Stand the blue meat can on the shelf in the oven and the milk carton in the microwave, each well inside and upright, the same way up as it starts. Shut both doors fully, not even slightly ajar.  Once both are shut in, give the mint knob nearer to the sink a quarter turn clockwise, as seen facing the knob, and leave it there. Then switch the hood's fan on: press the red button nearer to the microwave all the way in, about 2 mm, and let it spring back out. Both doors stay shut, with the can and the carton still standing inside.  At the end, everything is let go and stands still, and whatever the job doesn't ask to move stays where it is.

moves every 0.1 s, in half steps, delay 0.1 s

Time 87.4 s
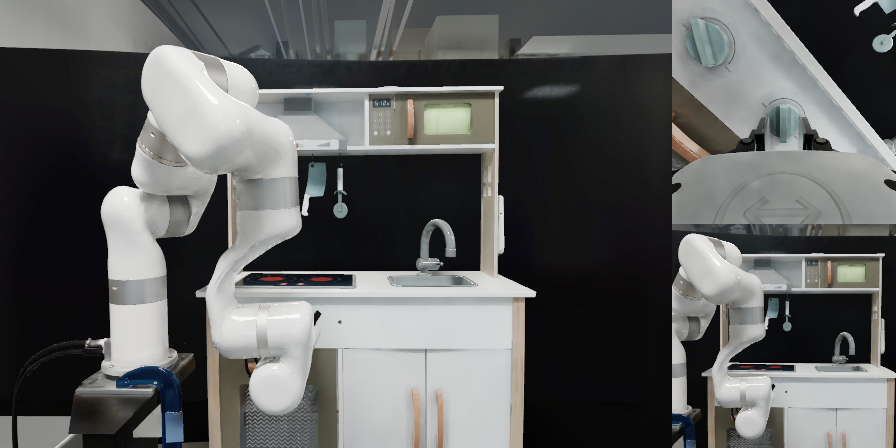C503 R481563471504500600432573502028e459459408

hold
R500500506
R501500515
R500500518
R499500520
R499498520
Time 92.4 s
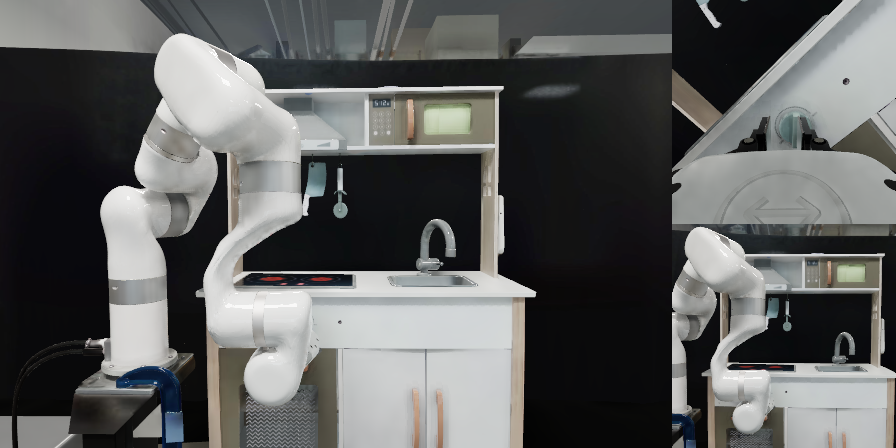C503 R481559468504500600427432503026e460455415

hold
hold
R504496499e498496501
R514484501499500496500e490486506
R525466506498502491500e480474514
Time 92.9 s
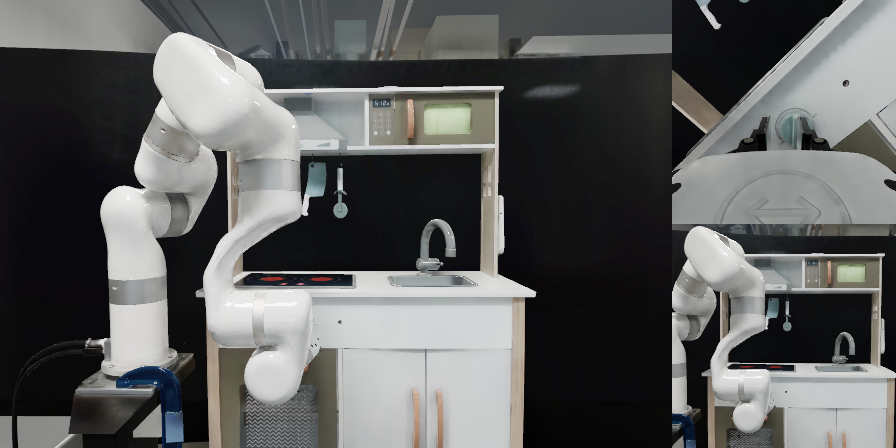C503 R482557467504500600426432503026e459453416

R536446511499504487500e469460523
R542430514499504485500e459452531
R544416521498504483500e447446538
R545402528499504481500e436442544
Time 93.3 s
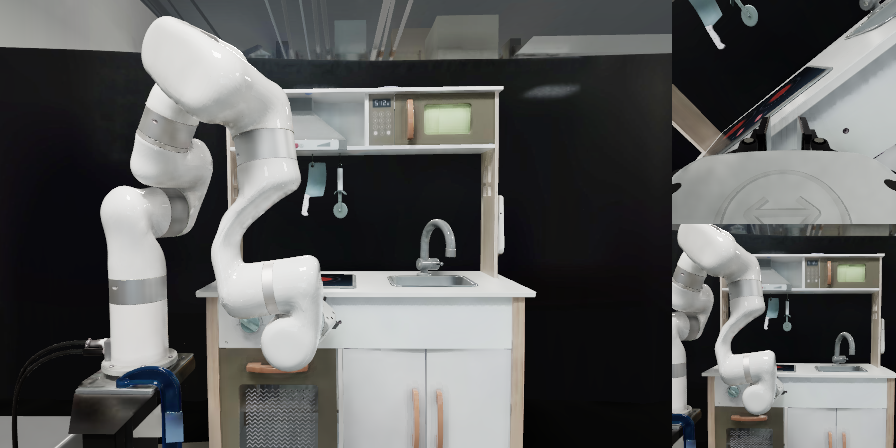C503 R492543470508500600420440507026e450445422

R539390532499502479500e423442551
R530382538498502475500e414446557
R520376544498502475500e402450562
R506376551498500475500e395460565
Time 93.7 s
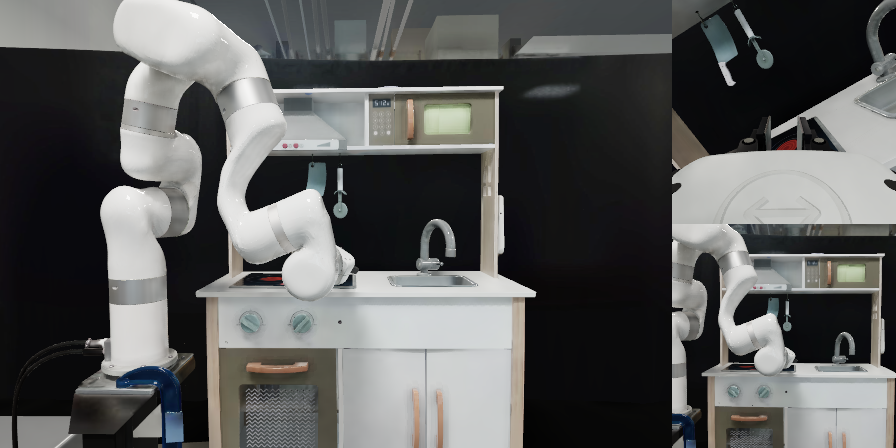C503 R499518478511499599412454510026e433434434

R494378556499498473500e389470567
R484382558498498475500e384482568
R470390561496498474500e382496570
R459400564496496474500e384508568
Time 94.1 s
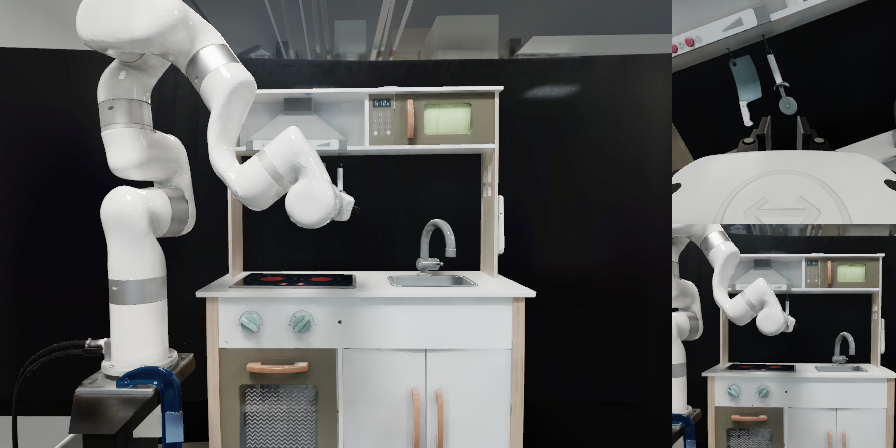C503 R497492490511498599405472510026e410430447

R454412563498496477500e390518561
R448426559495496478500e397528557
R445438554495494478500e405536551
R447450549497494481500e417538543
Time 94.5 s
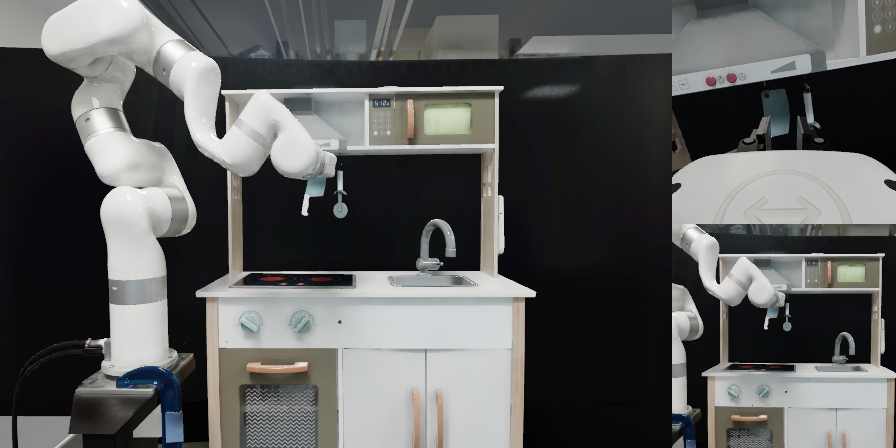C503 R487475502507498600401488507026e389435459

R450464543496496484500e427540537
R456474536495496486500e438540532
R464480530497498489500e452534525
R474488520498498491500e465526518
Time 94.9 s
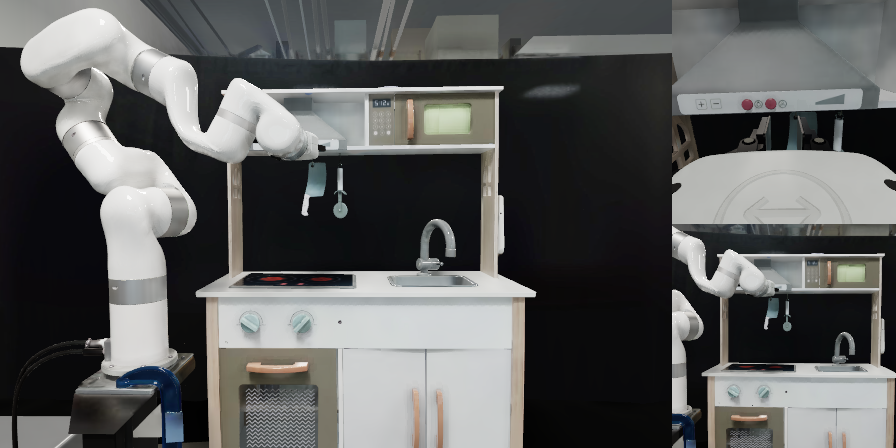C503 R479469509505500600400497505026e377441465

R484496513e483514510
R495498505e493506504
hold
hold
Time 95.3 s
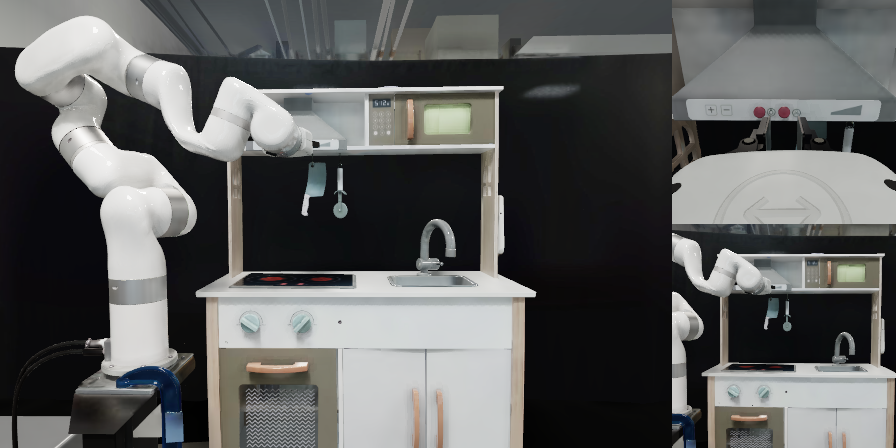C503 R476467512504500600400500504026e373444468

hold
hold
R501494511500500500474
R501488519500500500474
R498486524498500500485
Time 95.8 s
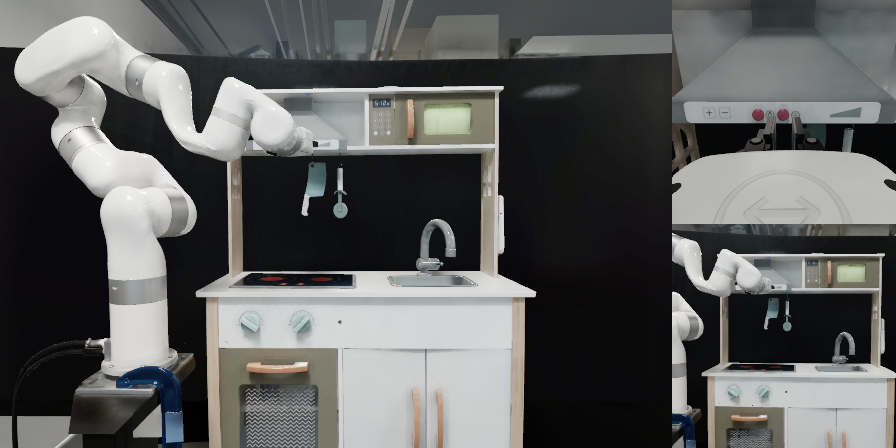C503 R476467513504500600400500504008e372445468

R499486522
R498492516
R500498508
R499500504
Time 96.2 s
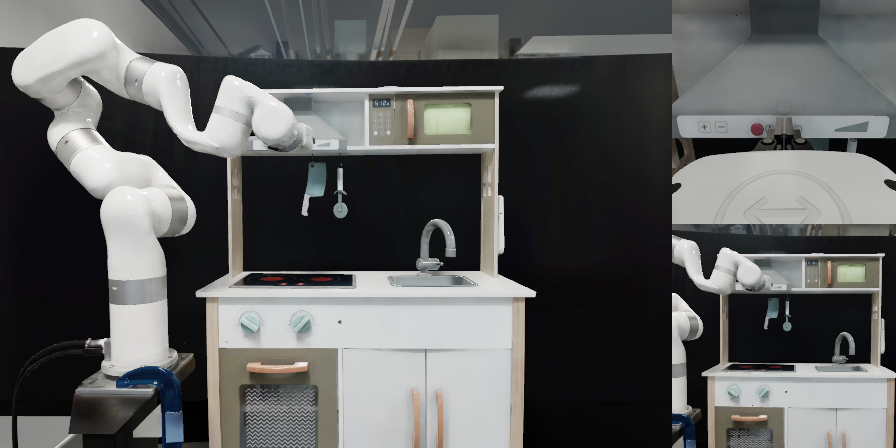C503 R476464517504500600400500504000e370446468

R499500506
R500500506
R500500506
hold
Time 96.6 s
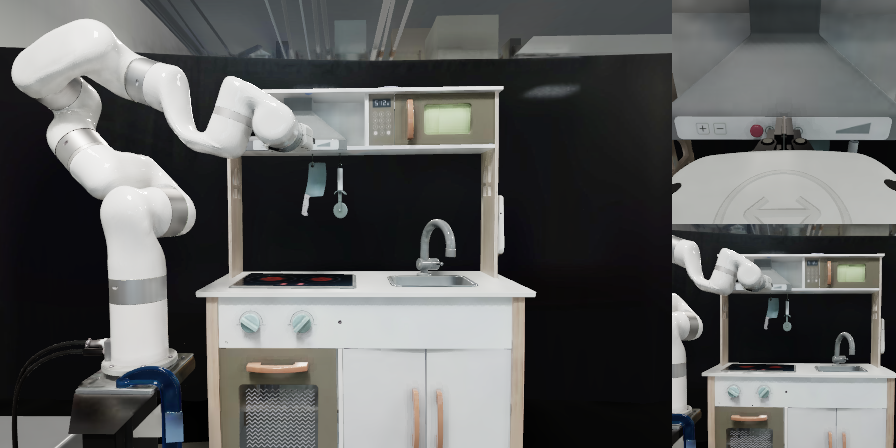C503 R476464518505500600400500505000e370446468

hold
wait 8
R498500491
R499500481
R501498480
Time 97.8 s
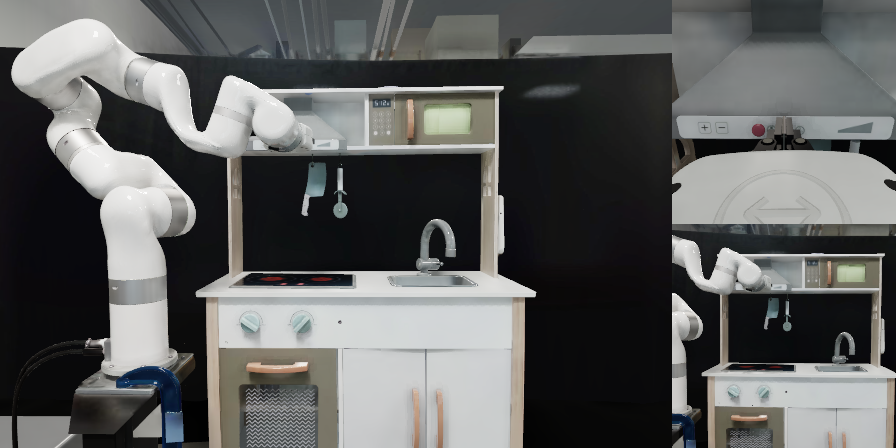C503 R476465517504501600400500504000e370446468

R501492480502500500540
R502486476502500500540
R502482474500500498540
R501484478500500498540
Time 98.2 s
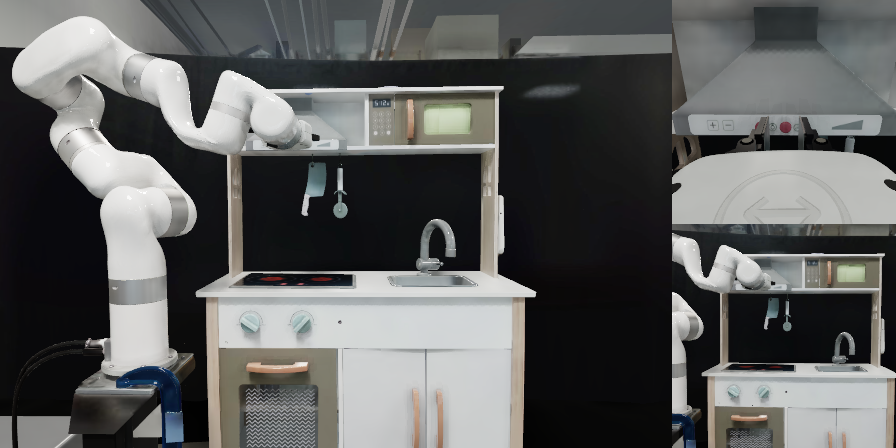C503 R476463512504500600400500504035e372445468

R501484478500502500540
R501484478500502500535
R500482475500500498519
R501484478500500500507
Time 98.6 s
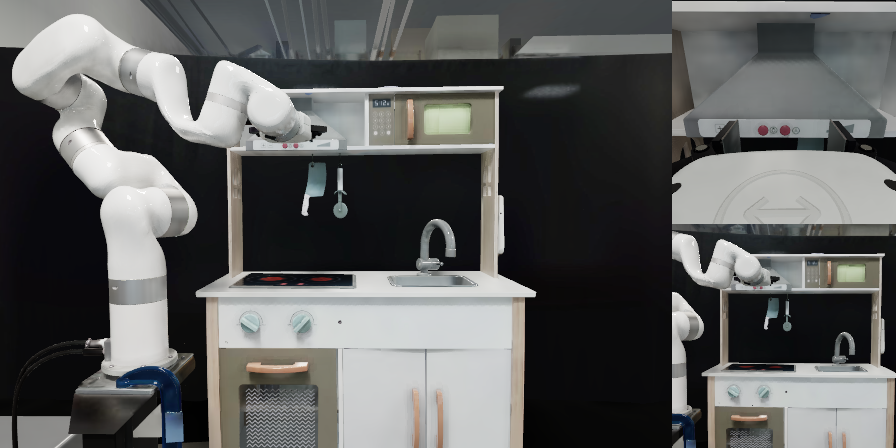C503 R476460507504500600400500504084e372445468

R503490488
R500496498
hold
hold
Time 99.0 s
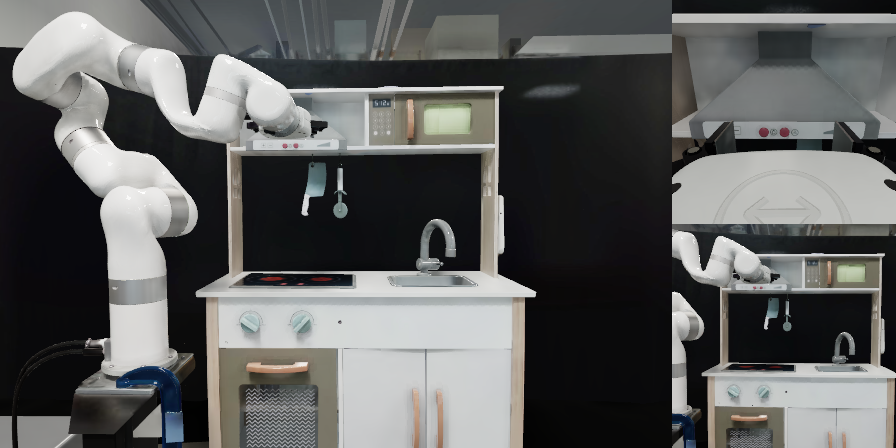C503 R476458505504500600400500504088e373444468

hold
hold
hold
hold
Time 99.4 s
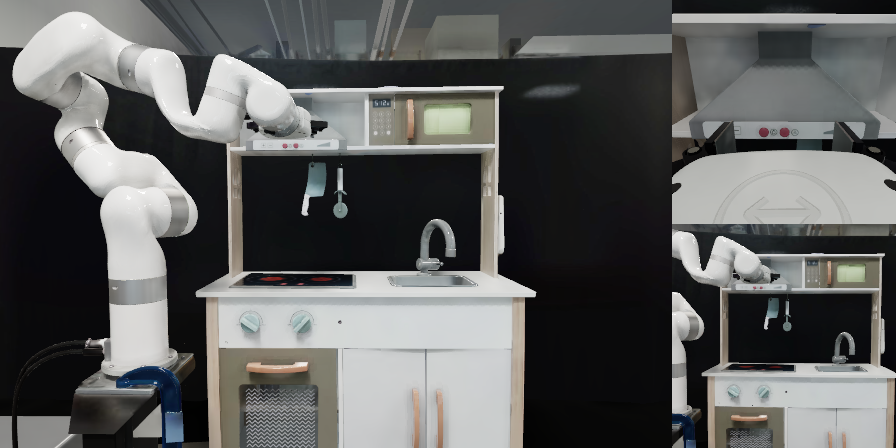C503 R476458505504500600400500504088e373444468

hold
hold
hold
hold
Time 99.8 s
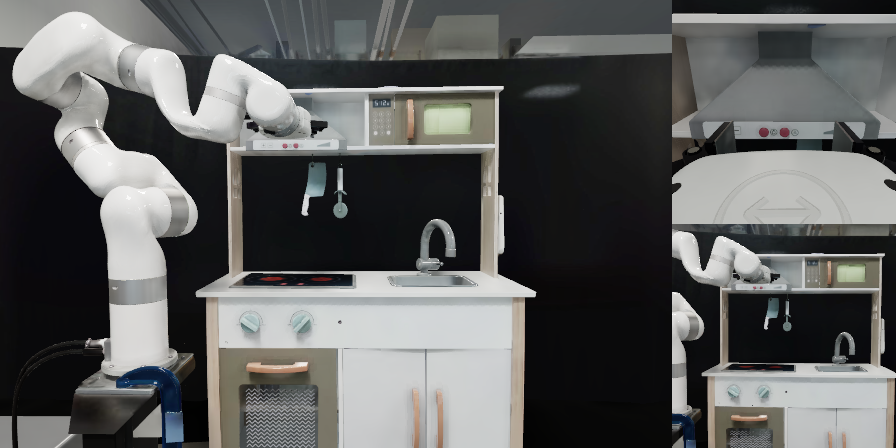C503 R476458505504500600400500504088e373444468

hold
hold
